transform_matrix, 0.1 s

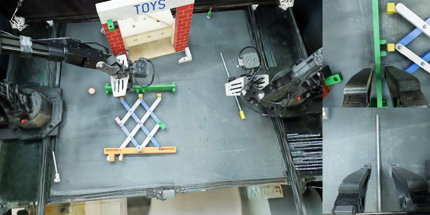R 64 -285 44, 69 8 -72, 13 -99 0, 29. L 66 106 38, -2 -34 -94, -100 5 0, 9. Camera -290 14 818, 32 -2 -95, -8 -100 -1
right matrix: 0.715 0.125 0.687 0.064 0.092 -0.992 0.085 -0.285 0.693 0.003 -0.721 0.044; gripper: 0.029
left matrix: -0.051 -0.999 -0.016 0.066 -0.941 0.054 -0.335 0.106 0.336 -0.002 -0.942 0.038; gripper: 0.009

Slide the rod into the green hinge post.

left matrix: -0.051 -0.999 -0.016 0.065 -0.940 0.054 -0.336 0.106 0.336 -0.002 -0.942 0.036; gripper: 0.000
